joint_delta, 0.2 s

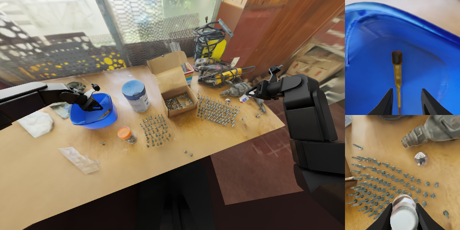R joints -14 38 -3 -98 -53 -11 80, 561 -383 192, 52 22 -83, -5 -96 -28, 26. L joints 51 -64 -75 66 64 -36 -42, 548 453 95, 22 -21 -95, -65 -76 1, 31. Torso joints 60. Base. Camera 217 26 568, 50 -1 -87, -1 -100 1

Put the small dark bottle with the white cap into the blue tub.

R510511529466451445483474 L503486504539515500495506 B500500500
